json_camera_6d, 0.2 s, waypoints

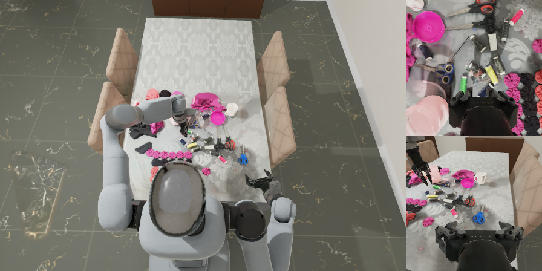R 267 188 1272, -22 -41 88, 97 -20 15, 102. L -99 -9 1467, 12 48 87, -5 88 -48, 33. Camera 1361, 2 -47 -88
{"right": {"position": [0.267, 0.188, 1.272], "rotation": [-0.113, -0.888, -0.445, 0.968, -0.199, 0.150], "gripper": 0.102}, "left": {"position": [-0.099, -0.009, 1.467], "rotation": [0.991, -0.012, -0.131, -0.053, 0.877, -0.478], "gripper": 0.033}}

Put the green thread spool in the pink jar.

{"right": {"position": [0.267, 0.188, 1.272], "rotation": [-0.113, -0.888, -0.445, 0.968, -0.199, 0.150], "gripper": 0.102}, "left": {"position": [-0.106, -0.053, 1.494], "rotation": [0.987, 0.153, -0.048, -0.158, 0.874, -0.460], "gripper": 0.033}}
